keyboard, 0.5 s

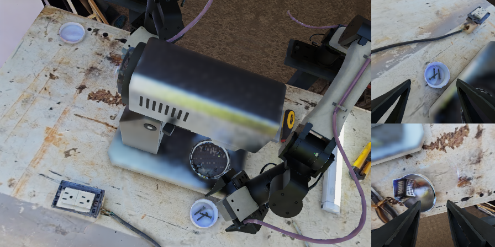R -7 661 499, -10 99 -10, -85 -4 52, 46. L 168 693 105, -65 70 -30, -54 -14 83, 82. Camera 761, 12 90 41, 99 -13 0

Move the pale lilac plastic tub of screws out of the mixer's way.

R> x1 L> x1
